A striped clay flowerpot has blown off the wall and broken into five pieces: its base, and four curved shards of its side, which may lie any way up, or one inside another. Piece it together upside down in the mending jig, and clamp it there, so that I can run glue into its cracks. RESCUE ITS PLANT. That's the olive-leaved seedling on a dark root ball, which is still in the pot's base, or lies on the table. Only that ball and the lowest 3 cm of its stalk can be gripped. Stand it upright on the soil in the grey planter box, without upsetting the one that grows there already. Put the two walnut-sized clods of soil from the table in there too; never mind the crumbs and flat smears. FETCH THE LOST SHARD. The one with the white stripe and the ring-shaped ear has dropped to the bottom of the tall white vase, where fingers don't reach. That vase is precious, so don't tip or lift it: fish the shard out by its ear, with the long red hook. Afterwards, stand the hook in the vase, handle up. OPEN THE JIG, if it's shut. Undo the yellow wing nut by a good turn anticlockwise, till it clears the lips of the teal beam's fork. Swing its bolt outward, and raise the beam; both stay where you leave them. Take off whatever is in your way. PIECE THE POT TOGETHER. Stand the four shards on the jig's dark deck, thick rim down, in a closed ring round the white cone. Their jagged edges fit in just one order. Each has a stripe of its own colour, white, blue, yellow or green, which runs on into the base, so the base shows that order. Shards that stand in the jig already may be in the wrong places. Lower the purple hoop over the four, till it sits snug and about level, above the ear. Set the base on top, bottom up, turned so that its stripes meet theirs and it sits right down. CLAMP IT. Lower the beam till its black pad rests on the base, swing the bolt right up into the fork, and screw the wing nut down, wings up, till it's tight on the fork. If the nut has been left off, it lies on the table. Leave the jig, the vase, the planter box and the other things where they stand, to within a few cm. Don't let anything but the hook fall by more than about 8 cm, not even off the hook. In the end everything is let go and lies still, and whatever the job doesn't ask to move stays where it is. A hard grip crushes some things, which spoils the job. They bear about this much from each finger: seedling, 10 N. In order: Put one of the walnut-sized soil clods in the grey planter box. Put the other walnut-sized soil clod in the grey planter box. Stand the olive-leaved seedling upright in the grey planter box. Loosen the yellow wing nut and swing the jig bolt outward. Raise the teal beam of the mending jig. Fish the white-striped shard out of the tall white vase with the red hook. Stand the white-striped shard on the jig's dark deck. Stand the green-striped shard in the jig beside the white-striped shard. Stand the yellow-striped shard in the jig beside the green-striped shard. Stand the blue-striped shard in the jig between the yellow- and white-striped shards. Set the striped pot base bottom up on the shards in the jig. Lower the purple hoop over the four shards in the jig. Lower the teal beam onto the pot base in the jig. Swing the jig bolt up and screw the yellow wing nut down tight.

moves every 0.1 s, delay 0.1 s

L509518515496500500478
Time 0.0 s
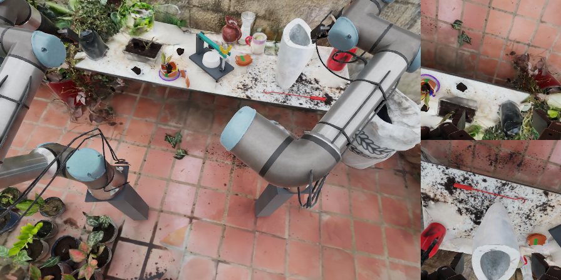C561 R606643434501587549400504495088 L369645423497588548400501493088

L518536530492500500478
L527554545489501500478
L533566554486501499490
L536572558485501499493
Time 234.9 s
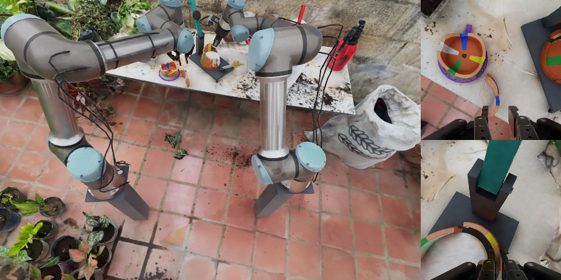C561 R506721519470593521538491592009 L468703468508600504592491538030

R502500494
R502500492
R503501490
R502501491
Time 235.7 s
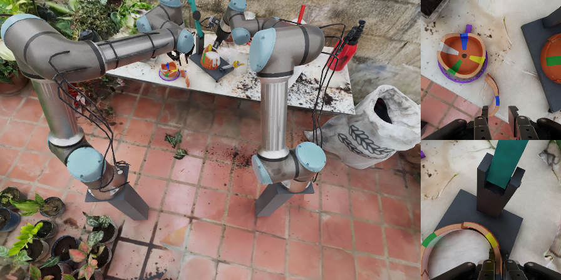C561 R507721516470593522539491592009 L468703468508600504592491538030

R501501499499500500516
R501501499499500500516
R501501499499500500516
R500500500500500500513
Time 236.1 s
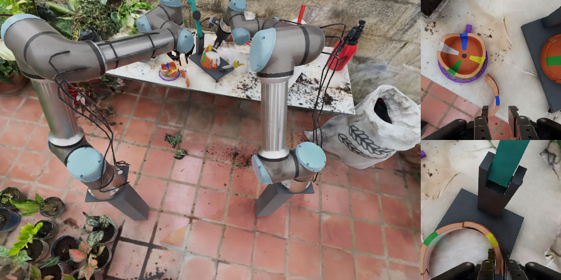C561 R507721516470593521539491592018 L468703468508600504592491538030

hold
hold
hold
hold
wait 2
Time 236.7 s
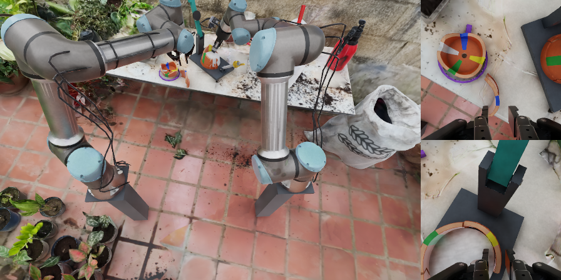C561 R507721516470593521539491592025 L468703468508600504592491538030

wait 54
R506483496 L502515501
R512466492 L504530501499499499500
R514461490 L505542502
R514461490 L506550501
R510472492 L506548501
R506482495 L505545501
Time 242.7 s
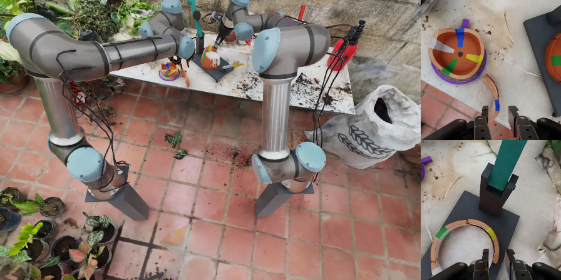C561 R510713514470593522539491592025 L469711469509600503592490538030

R503490497 L504536501
R501495498 L503528500
R501498499 L502519500
L501512500
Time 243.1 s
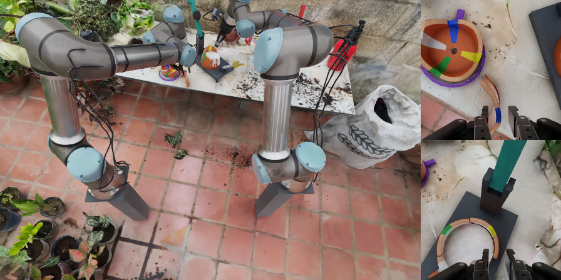C561 R511710513470593522539491592025 L470720469509600503592490538030

L500507500500500500470
L500505500500500500470
L500503500500500500470
hold
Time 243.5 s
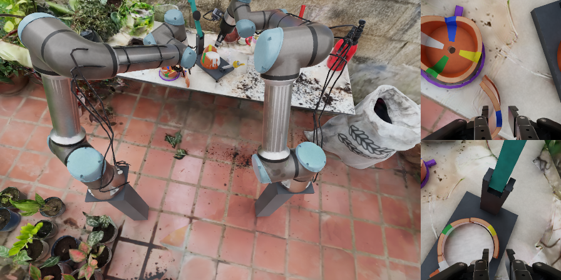C561 R511710513470593522539491592025 L470722469509600503592490538022

L500500499500500500485
L500500499500500500492
L500500499500500500492
L500500499500500500492
L499499499
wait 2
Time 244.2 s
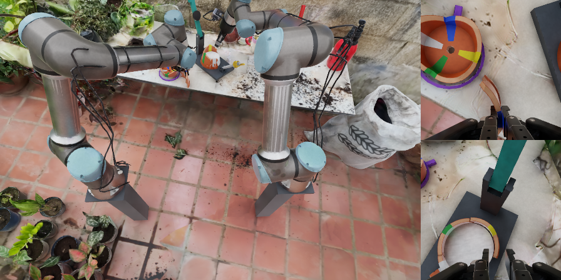C561 R511710513470593522539491592025 L471723469510599503592490538009

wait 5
R523493493498500499500 L500484497
R547486486497500496500 L500468495
R569479479495500494500 L505455475500504500492
R584474474494500493500 L511444457500507499492
R591472471494500492500 L519441441500510500492
R595471469494500492500 L525441429500512500492
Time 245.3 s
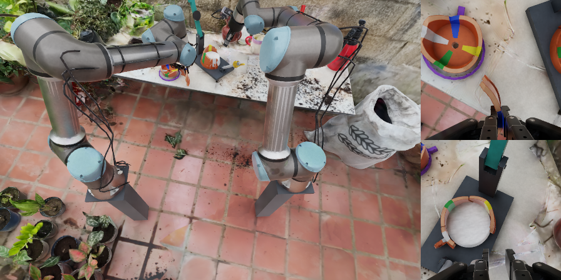C561 R525706509474595518538493592025 L472714464509600503593490536009

R597471469494500492500 L544447444500513500492
R597470468494500492500 L560453462500514500492
R582475473495500493500 L573465492500514500492
R567479477496500494500 L583474518500514499492
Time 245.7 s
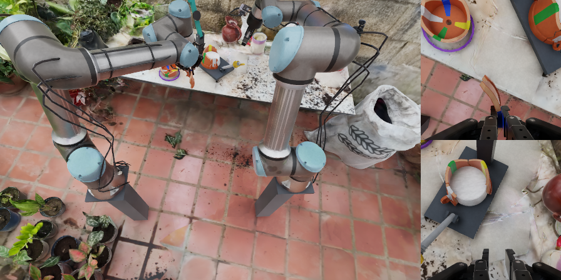C561 R548699502480597514538495592025 L481702451509600501596491526009

R545486484497500496500 L585485538499515499492
R527492490498500498500 L585492552499515499492
R515495494 L578499565499515499492
R507498497 L571503574500514499492
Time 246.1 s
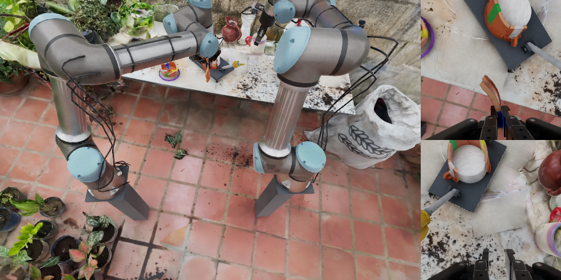C561 R560695498484598511538496593025 L501698458510600499598490515009

R503499498 L557508584500514499492
R502499499 L545512591500514499492
L532515596500514499492
L522517600500514499492
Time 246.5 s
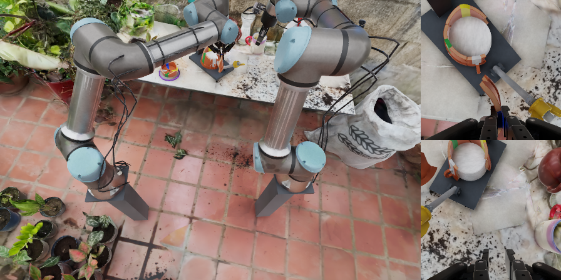C561 R562695498484598511538496593025 L516700477510599498599490503009

L513523587500512500492
L506529573500510500492
L500538549500507500492
L496545530500504500492
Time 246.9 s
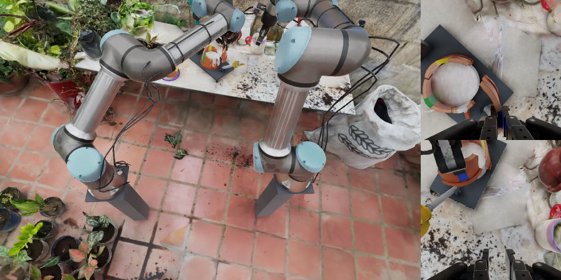C561 R562695498484598511538496593025 L521705498510599497599489492009

L495540516
L495534508
L496523503
L497514502
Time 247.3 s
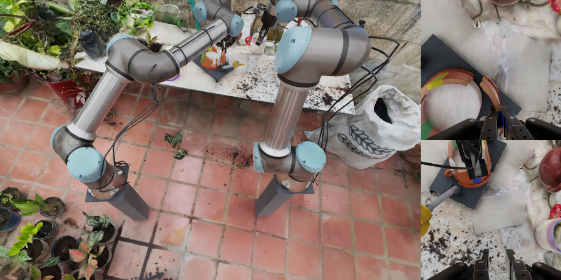C561 R562695498484598511538496593025 L520715504510599496599489490009

L498506501
L498501501
L499499501
L499498501
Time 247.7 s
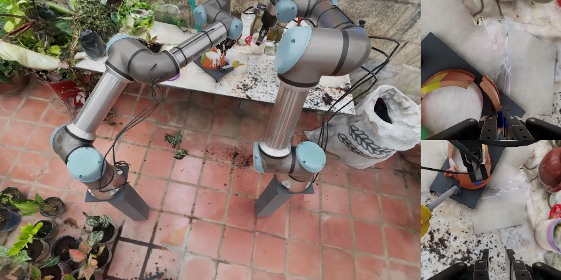C561 R562695498484598511538496593025 L520718504510599496599490490009

L499497501
L499497501
L500497501
L500497500
L500497500
L500498500
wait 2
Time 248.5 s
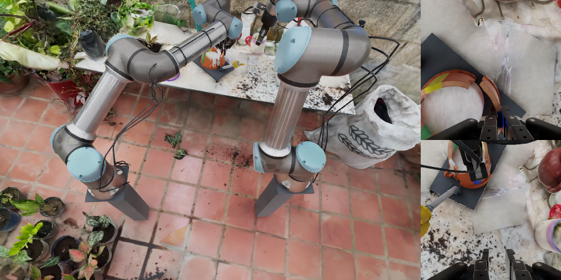C561 R562695498484598511538496593025 L520718504510599496599489490009

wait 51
L498503500
L497507501499500499492
L496508501
L495508501
L496505500
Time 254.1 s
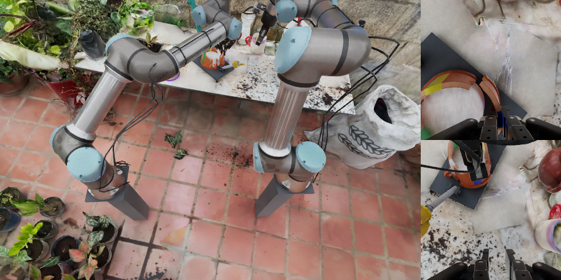C561 R562695498484598511538496593025 L519719504511599496599489490009

L497503500
L496500500
L494499500
L491499500
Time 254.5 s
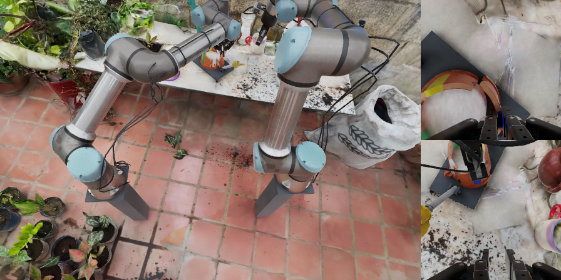C561 R562695498484598511538496593025 L518721504511599495599489490009

L490499500
L490499500
L491499500
L494499500
